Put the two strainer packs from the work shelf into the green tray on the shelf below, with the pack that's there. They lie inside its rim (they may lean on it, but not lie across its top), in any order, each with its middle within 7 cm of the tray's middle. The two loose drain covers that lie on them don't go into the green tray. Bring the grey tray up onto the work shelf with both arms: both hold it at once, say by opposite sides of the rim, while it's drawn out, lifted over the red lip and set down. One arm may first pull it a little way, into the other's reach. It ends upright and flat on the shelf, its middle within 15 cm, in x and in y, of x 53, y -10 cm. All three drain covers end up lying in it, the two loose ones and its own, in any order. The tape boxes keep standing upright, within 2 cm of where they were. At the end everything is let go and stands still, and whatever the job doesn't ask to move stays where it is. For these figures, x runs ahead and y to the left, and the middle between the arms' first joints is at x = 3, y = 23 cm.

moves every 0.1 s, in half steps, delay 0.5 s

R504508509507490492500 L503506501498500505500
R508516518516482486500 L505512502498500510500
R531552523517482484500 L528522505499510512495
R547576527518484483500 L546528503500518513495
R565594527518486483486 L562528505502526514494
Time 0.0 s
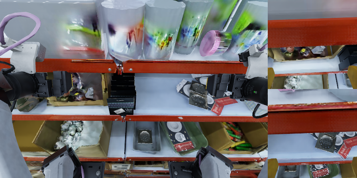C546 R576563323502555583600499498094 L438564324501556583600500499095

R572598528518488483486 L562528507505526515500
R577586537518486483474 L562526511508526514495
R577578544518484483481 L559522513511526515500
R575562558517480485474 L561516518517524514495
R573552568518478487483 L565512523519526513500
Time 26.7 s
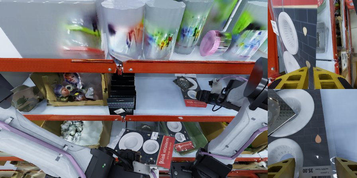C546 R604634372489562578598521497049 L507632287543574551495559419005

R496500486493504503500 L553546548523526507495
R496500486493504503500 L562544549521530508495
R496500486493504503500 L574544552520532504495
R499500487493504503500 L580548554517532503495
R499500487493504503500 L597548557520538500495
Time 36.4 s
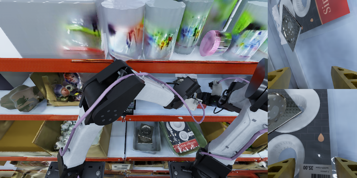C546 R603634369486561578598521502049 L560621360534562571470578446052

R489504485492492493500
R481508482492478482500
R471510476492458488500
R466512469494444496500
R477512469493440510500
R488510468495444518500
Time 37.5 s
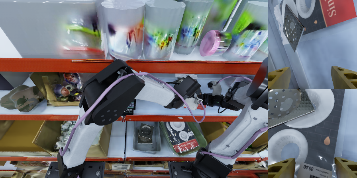C546 R601634368468561573595519526049 L560620360535561571470579446052

R535506508497502488500
R531506506496504486500
R532506507496506486500
R530506508496508486500
R530506508496508486500
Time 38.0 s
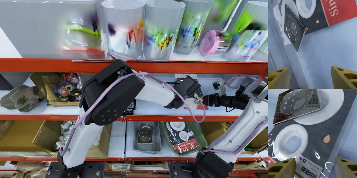C546 R604633367447554566585528545048 L560620360535561571470579446052

R530506508496508486500
R530506508496508486500
R530506508496508486500
R530506508496508486500
R532506507496508486500
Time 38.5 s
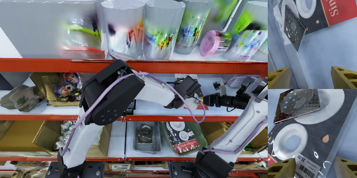C546 R604633367446554565584528547048 L560621360535561571470579446052

R530506508496508486500
R530506508496508486500
R548500522499520478500
R565492536503534468500
R565484536502550462500
R563476533500562456500
R559474523493578457510
R554472522490586458510
R541470527493584461512
R531468530496578467507
R518474536503558472506
R505480535507540477500
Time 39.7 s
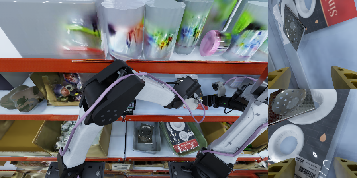C546 R604634367460558571592522533050 L560621360535561571470579446052

R506492528506526484500
R506502517503516488500
R508502512499510489496
R510502508499508489500
R512502508498508490486
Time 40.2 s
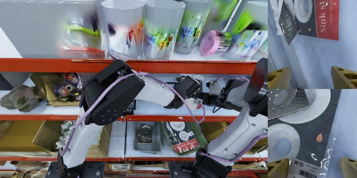C546 R601634367495568573599511497065 L560621360535561571470579446052

R516502506498508490488
R521502503498508490488
R526502504498510490494
R528502503497510488500
R527502501497510488500
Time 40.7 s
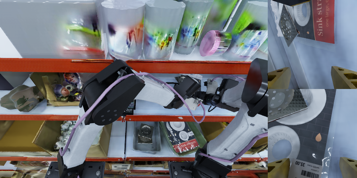C546 R600634370500566575599509492060 L560621360535561571470579446052

R527502501497510488500
R525502502497510488500
R525502502497510488500
R525502502497510488500
R527502501495510489500
